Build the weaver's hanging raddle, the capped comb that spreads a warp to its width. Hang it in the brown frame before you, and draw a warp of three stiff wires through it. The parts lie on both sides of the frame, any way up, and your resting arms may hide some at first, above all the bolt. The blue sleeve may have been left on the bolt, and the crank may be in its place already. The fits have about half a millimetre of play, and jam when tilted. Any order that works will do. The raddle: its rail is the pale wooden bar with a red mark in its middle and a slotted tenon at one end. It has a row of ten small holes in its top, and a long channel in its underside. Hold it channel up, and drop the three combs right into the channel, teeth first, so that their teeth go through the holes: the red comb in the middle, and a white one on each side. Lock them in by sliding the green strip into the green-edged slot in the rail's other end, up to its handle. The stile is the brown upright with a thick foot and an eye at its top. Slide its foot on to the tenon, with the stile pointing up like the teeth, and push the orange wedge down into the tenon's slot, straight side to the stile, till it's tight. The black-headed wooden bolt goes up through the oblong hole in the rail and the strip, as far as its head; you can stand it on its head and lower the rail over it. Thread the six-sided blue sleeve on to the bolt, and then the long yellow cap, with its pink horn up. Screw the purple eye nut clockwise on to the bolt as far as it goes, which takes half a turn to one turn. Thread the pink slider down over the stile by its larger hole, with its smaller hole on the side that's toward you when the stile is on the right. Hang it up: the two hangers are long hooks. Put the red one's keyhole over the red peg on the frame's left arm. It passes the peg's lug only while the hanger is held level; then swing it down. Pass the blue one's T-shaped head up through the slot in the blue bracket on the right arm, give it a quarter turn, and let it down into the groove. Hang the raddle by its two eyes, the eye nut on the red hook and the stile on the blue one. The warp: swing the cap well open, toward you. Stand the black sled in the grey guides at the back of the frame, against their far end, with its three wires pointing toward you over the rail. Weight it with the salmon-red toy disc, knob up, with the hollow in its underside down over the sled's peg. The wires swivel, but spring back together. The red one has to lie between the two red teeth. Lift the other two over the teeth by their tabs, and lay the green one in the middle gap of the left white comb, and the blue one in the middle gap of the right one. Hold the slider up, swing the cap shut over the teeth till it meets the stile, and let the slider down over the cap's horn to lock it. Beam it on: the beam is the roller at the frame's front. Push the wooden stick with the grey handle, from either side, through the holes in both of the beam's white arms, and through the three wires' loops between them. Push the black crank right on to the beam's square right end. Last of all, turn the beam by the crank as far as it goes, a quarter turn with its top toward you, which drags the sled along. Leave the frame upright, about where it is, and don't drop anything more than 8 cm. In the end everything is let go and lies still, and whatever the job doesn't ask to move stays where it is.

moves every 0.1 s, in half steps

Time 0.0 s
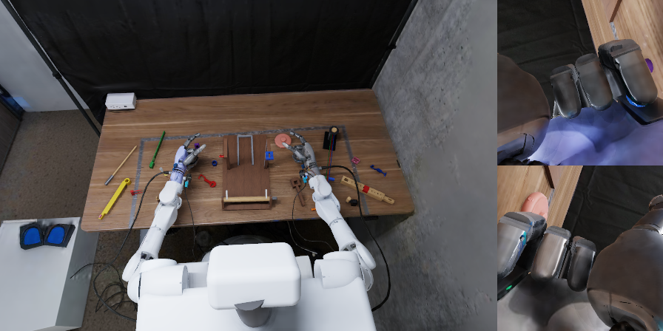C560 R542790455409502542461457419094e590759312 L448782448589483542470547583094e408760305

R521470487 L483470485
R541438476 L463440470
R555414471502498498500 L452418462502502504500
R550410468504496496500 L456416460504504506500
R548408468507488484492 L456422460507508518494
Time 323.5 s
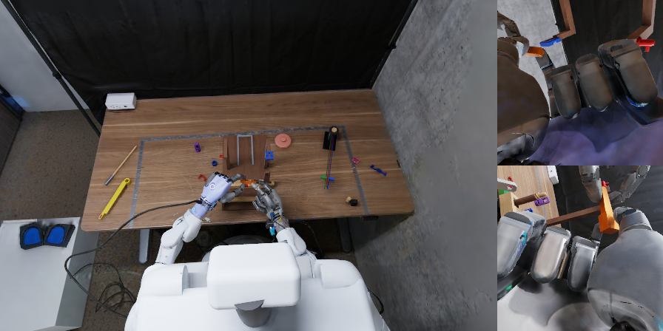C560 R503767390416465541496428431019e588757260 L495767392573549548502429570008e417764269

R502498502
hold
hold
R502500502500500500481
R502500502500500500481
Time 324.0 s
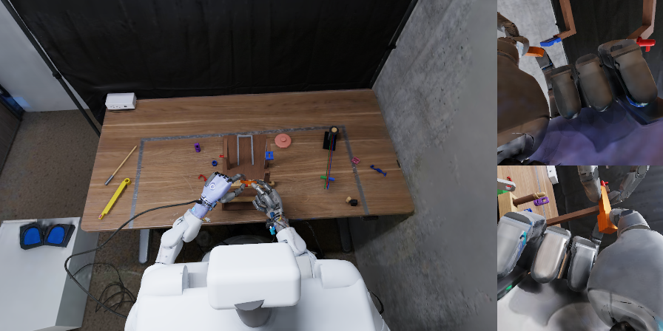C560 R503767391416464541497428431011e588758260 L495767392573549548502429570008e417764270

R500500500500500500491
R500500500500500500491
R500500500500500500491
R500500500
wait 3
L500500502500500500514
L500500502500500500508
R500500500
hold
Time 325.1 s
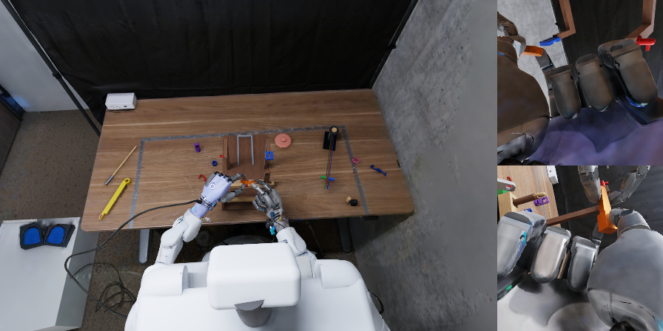C560 R503767391416464541497428431011e588758260 L495766392573549548502429570013e417764270

R500500500
hold
L498502500500500500510
L494502500500500500510
L496502500500500500505
hold
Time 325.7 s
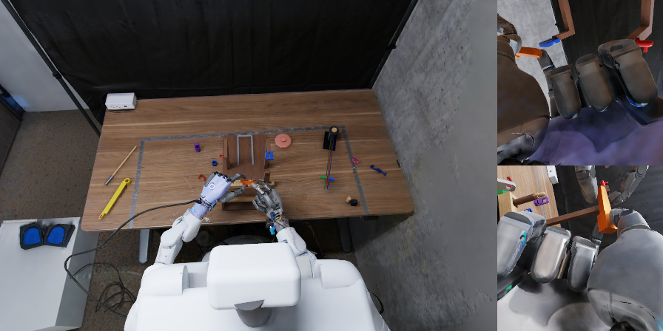C560 R503767391416464541497428431011e588758260 L494767392573549548502429570021e416764270

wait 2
R500500500 L485490489
L469480480
L447478483494500506500
L434480491488500509500
R500500500 L454486498494498508500
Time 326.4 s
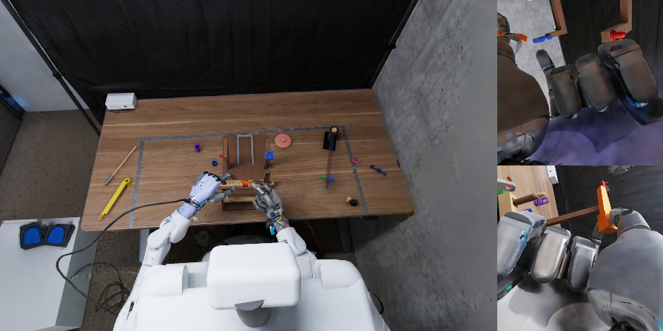C560 R503767391416464541497428431011e588757260 L484763389571554545504433574021e409760266

L454494506492498508500
L441498509486498509500
L425494516485496513500
R500506492504492494492 L427494514485496513500
R501514482509484488492 L425494512485496513500
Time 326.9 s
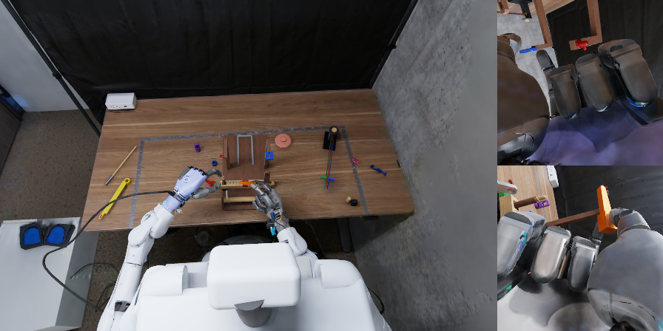C560 R502767390415464538498429430011e589757261 L470762392566564539508442581021e400754266

R507522480509484484492 L425494512485496511500
R509520484509484484492 L425492512487496511500
R511516487509484482492 L425494512487496511500
R515514489509484482492 L423494510487496511500
R516512491509484482492 L423494510489496512500
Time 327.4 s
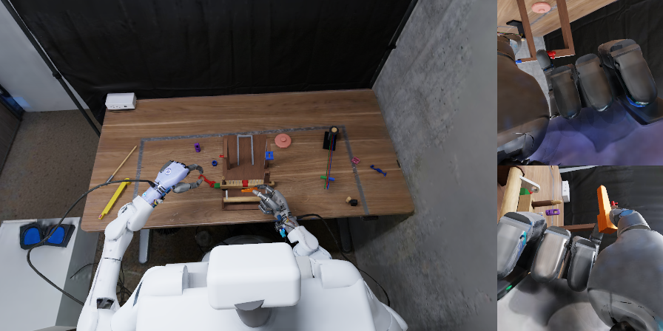C560 R504771385405476520500436423011e600752265 L450760394558575532510455588021e389745267

R520514495509486480492 L423494510490496510500
R522512497509486480492 L426494508490494510500
R524510497507486480492 L424494508490494510500
R526510501507486480492 L424492508490496510500
R526506501507486480492 L424492508492496510500
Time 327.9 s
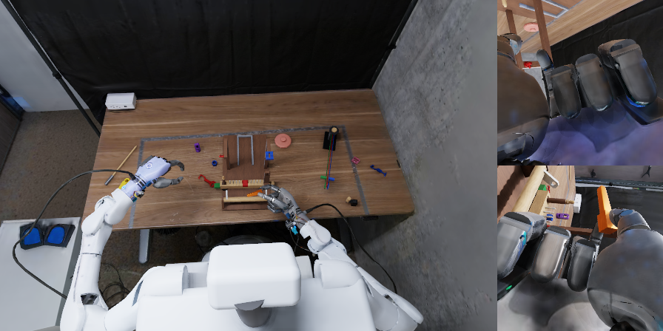C560 R510774384401491506500441419011e609745270 L432757397551582526511464593021e382736270

R526506505507486480492 L424492508492496510500
R528506505509486480492 L424492508492496508500
R528506507509486478492 L424490508492494508500
R529506511509488478492 L424490508494494508500
R529504511507488478492 L424488506496496510500
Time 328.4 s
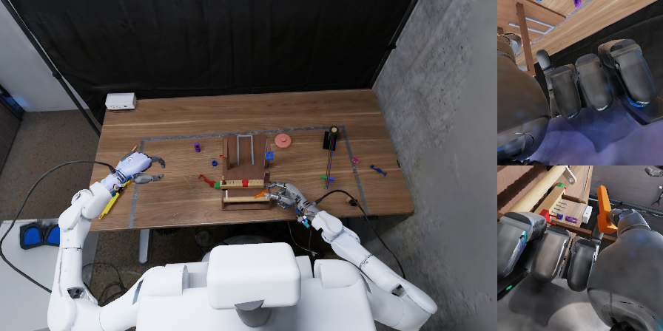C560 R516775385401509494500447415011e617737276 L414755398544587522510471595021e377729273

R529506511507488478492 L424490506494496510500
R529504513509488480492 L426488508496496508500
R529508515509488480492 L424490508498498508500
R529506517509488478492 L424492508498498508500
R531506524511486475492 L454498506498498506500
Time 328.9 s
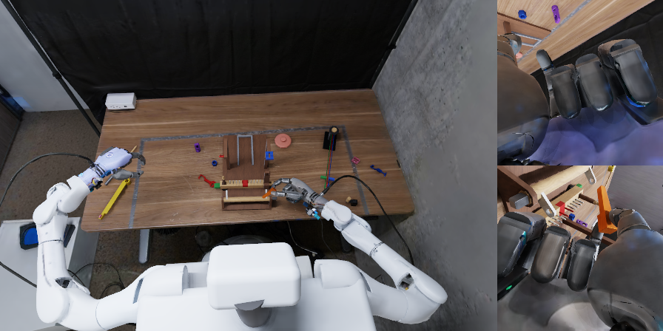C560 R523777387405528484501453412011e621730283 L396752400538590520510474596021e374722279

R535508526513484471492 L484504501
R535508532516484469492 L502506498e504510500
R532510534518486469492 Le504510498
R526512537518486469492e499502528
R520518535517486471492e495514524
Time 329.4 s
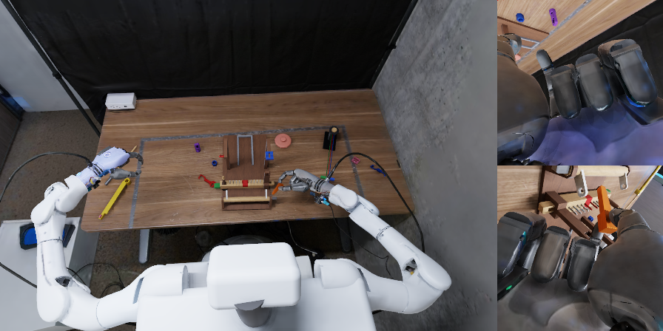C560 R530781395420555477503465406011e624725292 L395752400537591520510475596021e374722280

R512516539519490473492 L502502498
R508520538521490471492 L502502498
R498524536523490471492
R492526538523492473492e485528523
R482528535523494475492e481538519
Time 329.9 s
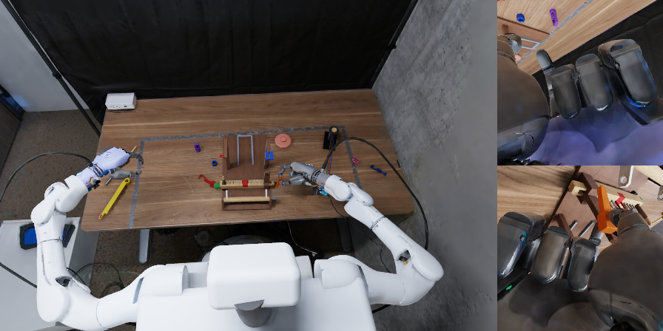C560 R531787404439578485504484401011e622728299 L395752400537591520510475596021e374722280

R477522529521496481492
R479516521517498487492
R481516515513500489492
R481514513510500490492
R482510509508498494492
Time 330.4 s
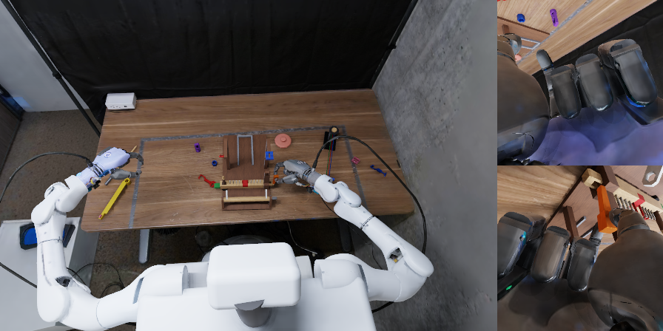C560 R527792409449586495504496400011e619734302 L395752400537591520510475596021e374722280

R486508507506498496492
R490508508506500494492
R492508510508502494492
R488506507508500496492
R488506505504500496492
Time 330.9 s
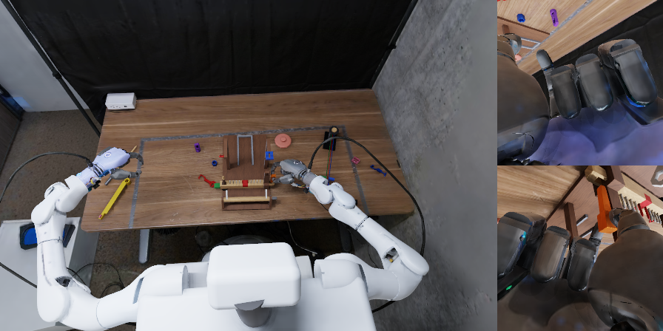C560 R524794411452588500504502400011e617736303 L395752400537591520510475596021e374722280

R494504504
R496498502
hold
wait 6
R498506498502498500492
R498512498
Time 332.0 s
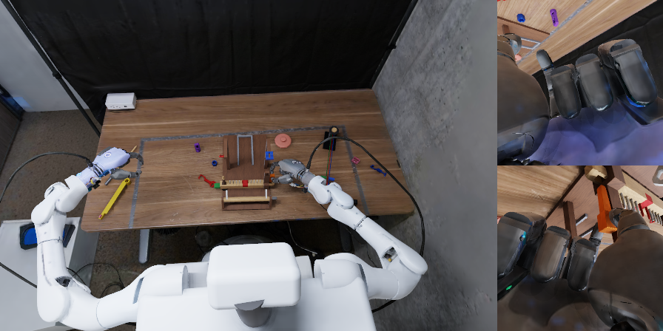C560 R523794411453588501504503400011e617737303 L395752400537591520510475596021e374722280

R500518498500496500492
R500516500
R502508502
hold
hold
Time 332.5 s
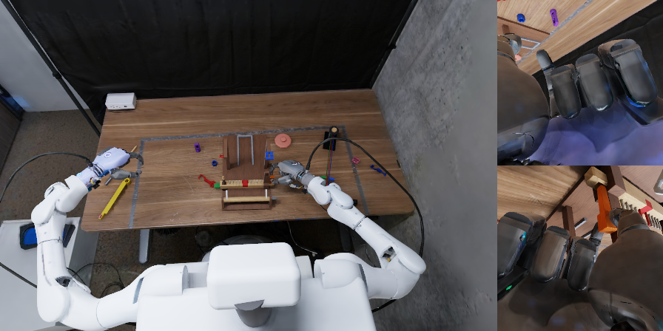C560 R523797411453588500506503400011e616738304 L395752400537591520510475596021e374722280

hold
R502504502
R504508502
R502512502
R502512500
R500512500
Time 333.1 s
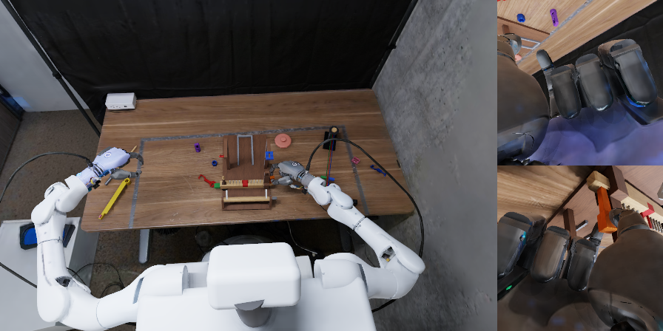C560 R523798411453588500506503400011e616738304 L395752400537591520510475596021e374722280

R500514500
R500510500
hold
hold
hold
R500508500
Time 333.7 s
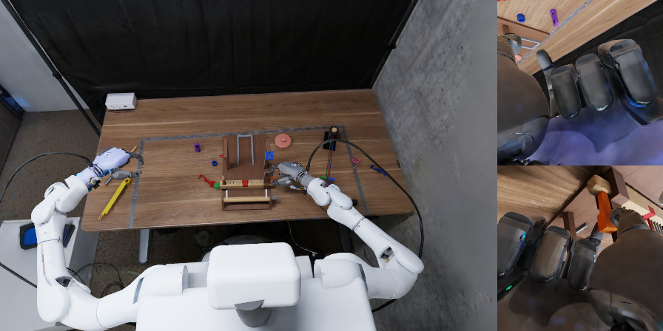C560 R523800411453588500506503400011e615739304 L395752400537591520510475596021e374722280

R498516500502502500492
R498518500
R500520496
R500518496
R500516496
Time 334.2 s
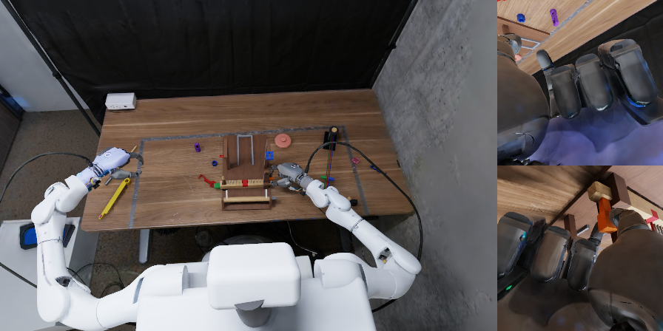C560 R523803412453588502505505400011e614741304 L395752400537591520510475596021e374722280

R500516496
R502518496
R502520496
R502522494
R502520494
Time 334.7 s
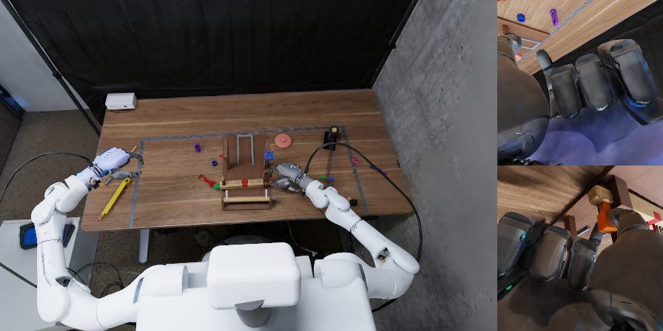C560 R522804413452588503505506400011e613741304 L395752400537591520510475596021e374722280

R502518492
R504516492
R504516492
R504516492
R504516492
R504516492
R504516492
R502514492
R502514492
R502514492
R502514492
R504514492
R502508496498500500492
R498502498500500500492
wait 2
R500504498500500500514
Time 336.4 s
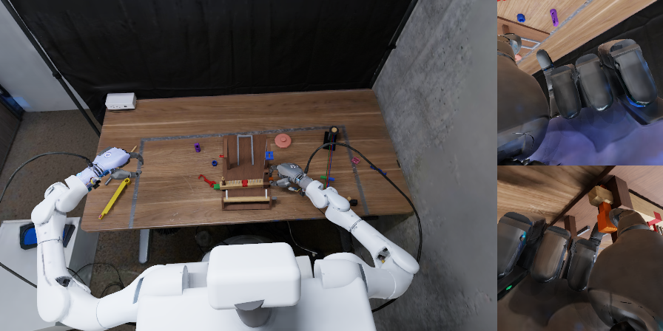C560 R522804413452588503505506400011e613742304 L395752400537591520510475596021e374722280

R500504498500500500508
R500504498
hold
R498494500
R498496500
R502496500500500500510
R506496500500500500510
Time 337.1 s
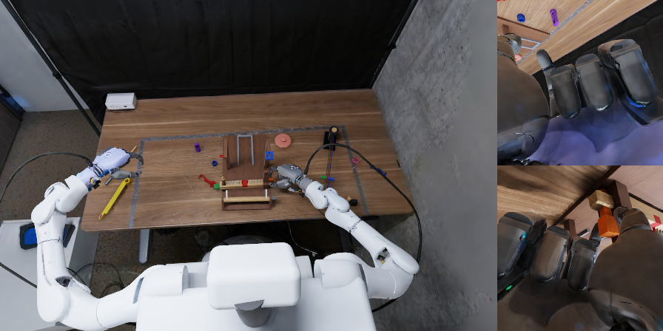C560 R523805412453588502505505400021e613742304 L395752400537591520510475596021e374722280

R506496500500500500506
R504494502
R502494502
R502496502
R502494502
R502494502
R502494504
R502494504
R500494502
R500494502
R502494504
R502494504
R502496504
R508484502 L523514515496496498500
R514470501 L545528530490492496500
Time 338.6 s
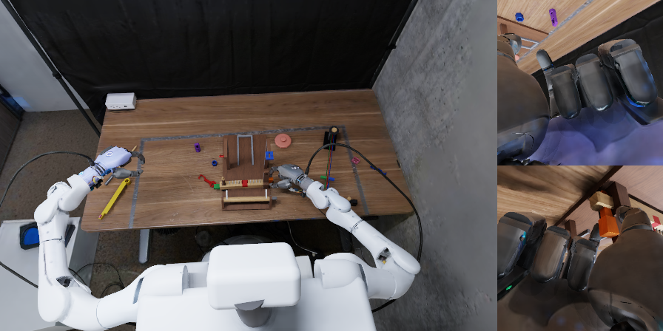C560 R524804412453588502505505400024e614741304 L397754402537591519507477597021e374723280

R516462501 L558536535488494495500
R510476502 L539522522492498498500
R516470505 L537522522494498498507
R526456505500498502500 L542532532492494498507
R531442512500498504500 L554540535490494498500
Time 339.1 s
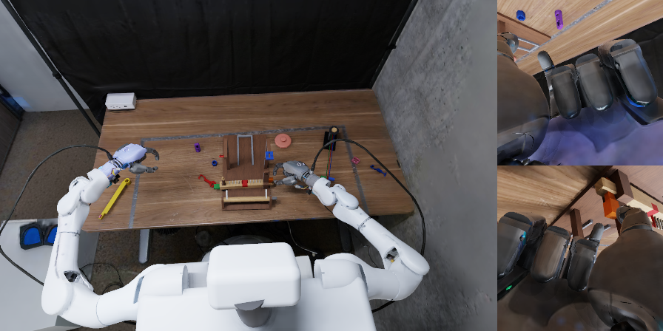C560 R528796412452588501505504400024e618735303 L408761410540591514502484599027e375724283

R520462509 L535526520
R523462511 L533528520496500498500e507520518
R532450510500496504500 L538536532496496498500e511526529
R543434520 L550546536494496496500
R531458516 L535528522
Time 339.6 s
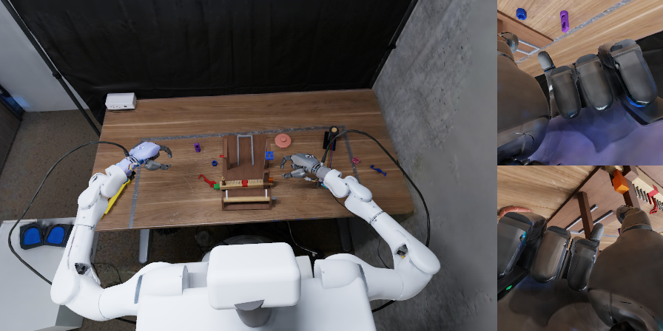C560 R535786414449586499507503400024e621728303 L417768417541590512499488599027e376728289

R529460513500498502500e502496494 L531532520496498498508
R534450510e502496494 L537540530496496498508
R547434522502498502500 L548550532494496496500
R529454515 L531532520
R531458514 L527532521498498498500
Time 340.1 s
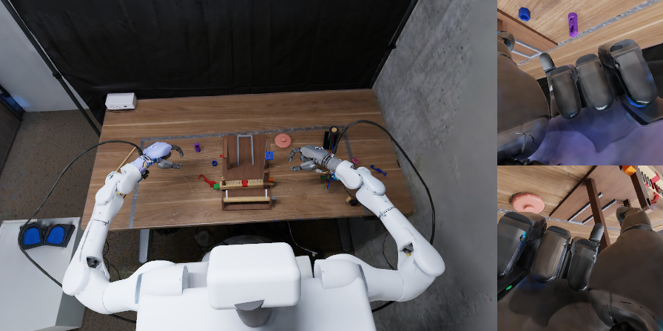C560 R543775417448586497509503400024e623725303 L426778423543590510496491600034e380734295

R538450510502496500500e500500496 L531542532498496498500
R549436518e498504498 L542554532494496496500
R531456516 L525534517
R531454514506498500500 L523534519498498498505
R540452506506494498500 L529546527498498498505
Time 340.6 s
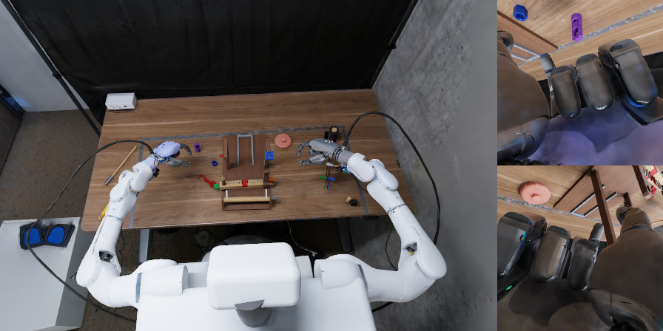C560 R552765418449586497513504401024e623724302 L434787430545589509494493600037e385740301

R553440515506496496500e502496504 L543558528496498496500
R533460512e496510502 L523538517
R536462508508498496500 L521536517496498498500
R548456502510496492500 L527546525496496498500
R562448507510496492500 L541558526496496496500
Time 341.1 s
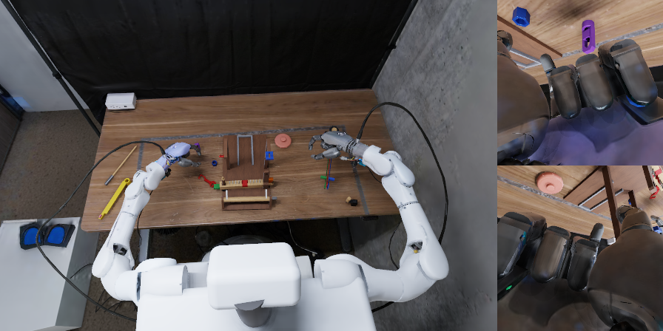C560 R563755419452588500517509402024e623723303 L443798436548587508492495600038e392746308

R538466504508496496500e498504504 L523540515
R542480498510496494500e496514498 L521540515496498498500
R557480491514494493500 L527548523496498498500
R568476493516496491500 L537556520494498498500
R546484496510498494500 L521540513
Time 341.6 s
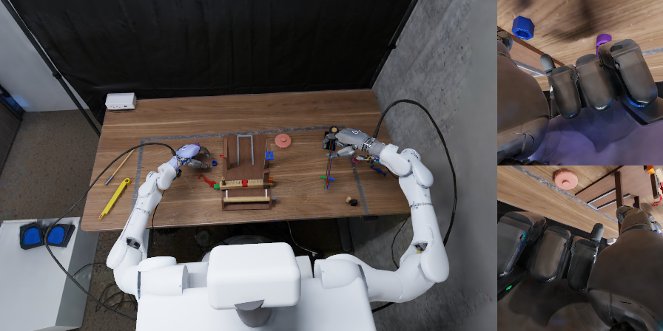C560 R575751418458590506522517404024e623723302 L451809440550587506490499600038e399750315

R534496494508498496500 L506518506
R535502490508498496500 L496506502
R534504492508500498500 L496504502
R526500495508500498500e496514496 L496504500
R520498495506500498500
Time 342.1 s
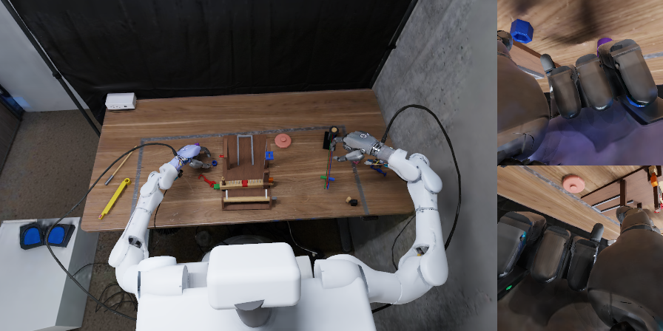C560 R582752415460591511524522405024e623725301 L451810441550587506490499599038e400751316

R518496497506498500500
R516494497
R514498499504500500500
R514498497504500498500
R514498497504500498500
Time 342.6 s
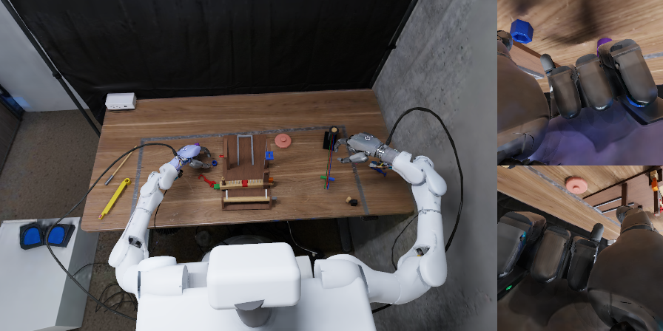C560 R586753414461591513525524406024e623726300 L451810441550587506490499599038e400751316

R508496498
R504496500
R502494502
R500494502
R500492502
R500494502
R500494502
R500492502
R500494502
R500494502
R500494502
R500494502
R500494502
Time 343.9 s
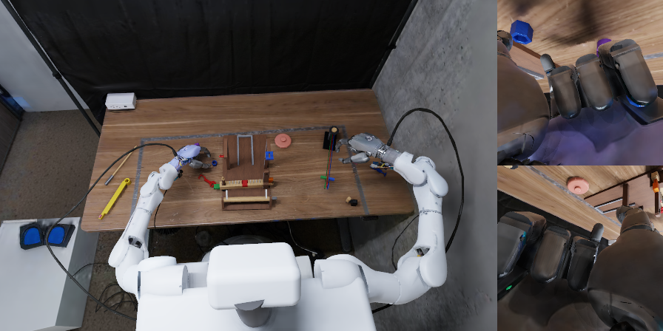C560 R587753414461591514525525406024e623726300 L451810441550587506490499599038e400751316

R500496500
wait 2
L510514502
L518526503
L520522501498500498500
L516518501
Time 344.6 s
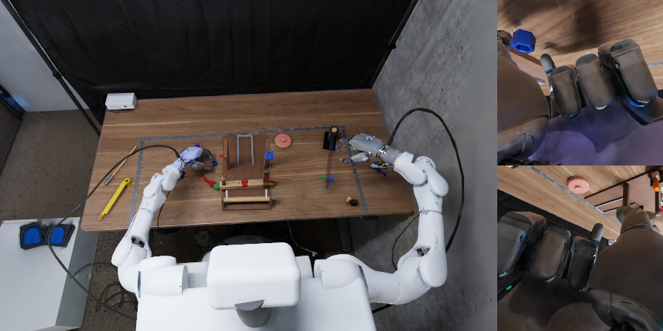C560 R587753414461591514525525406024e623726300 L453814441549587506489499599038e402752316

L514516505
L516518501500498498500
L514514501
L512514499
L512516499
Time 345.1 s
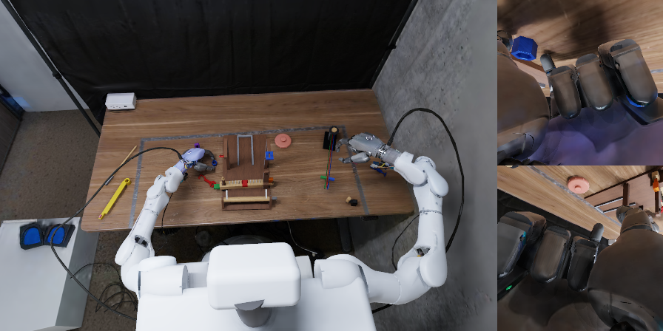C560 R587753414461591514525525406024e623726300 L455818441550586507488499599038e404753317

L512514501
L514506503498500500489
L514504501498500500489
L510502498
L506504498
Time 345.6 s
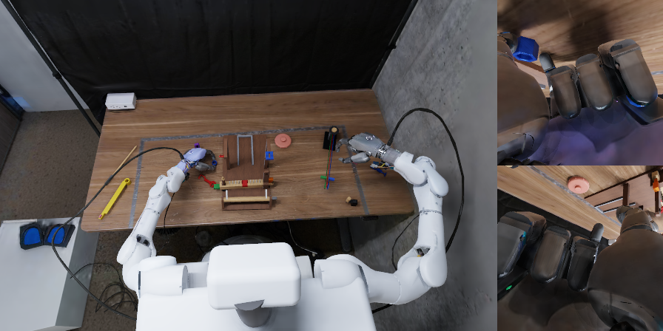C560 R587753414461591514525525406024e623726300 L457818442550586507487499599029e405753318

L506504498
L506504498
L506504496
L506504496
L506504498
L506504496
L506504496
L506504498
L506504496
L506504496
L506504498
L506504496498502500471
L506504496498502500471
L504504498498500500482
L504504498498500500482
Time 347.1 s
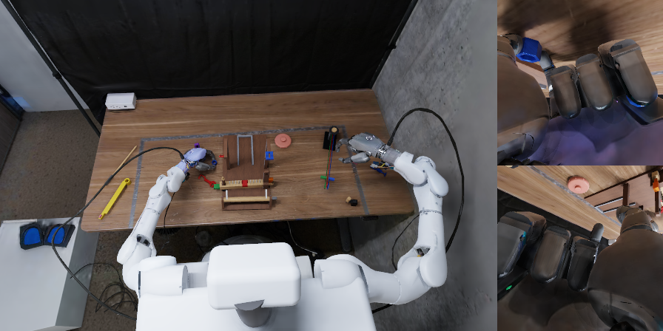C560 R587753414461591514525525406025e623726300 L457818442550586507488500599020e406753318

L504504498500500500482
L504504498
L504504498
L504504496
L504504496
L504504496
L504504498
L504504498
L504504498
L504504498
L504504498
L502502498
L502502496
L502502496
L502502498
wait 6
L500488498
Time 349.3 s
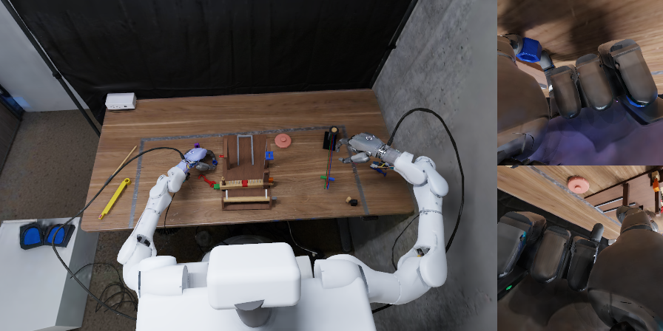C560 R587752414461591514525525406025e623726300 L457818442550586507487499599020e406753318

L500472498
L498460500
L494448508
L496462510
L496478510
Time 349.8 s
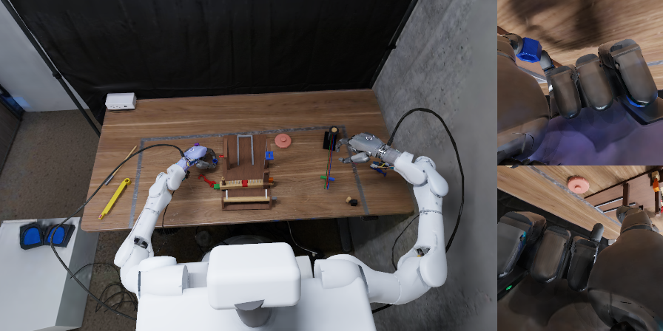C560 R587752414461591514525525406025e623726300 L458813441550587505488501599020e404753316

L494488506
L494488506
L494488506
L494488508
L494488508
L496490506
L496492506
L496492506
L496492506
L496492506
L496492506
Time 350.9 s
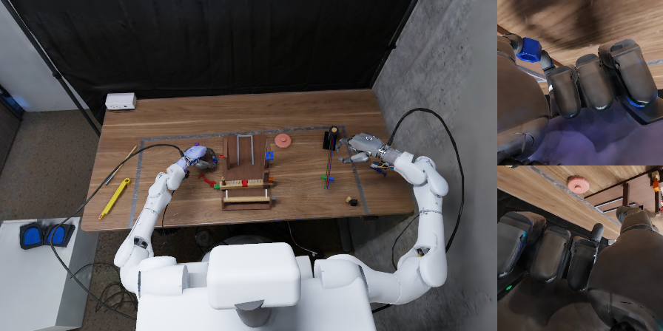C560 R587752414461591514525525406025e623726300 L458812441550586506488500599020e404753316

L498492504
L498494502
hold
hold
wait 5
L503474472498502496490
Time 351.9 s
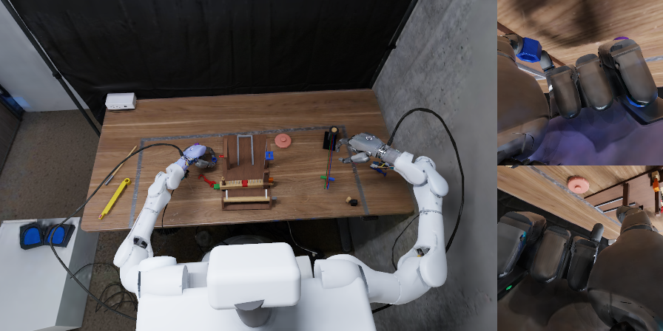C560 R587752414461591514525525406025e623726300 L458810441551586506488500599020e403753315

L509446442498506490490
L513426437500506492490
L515422441500502494490
L521416441
L521418439500502498490
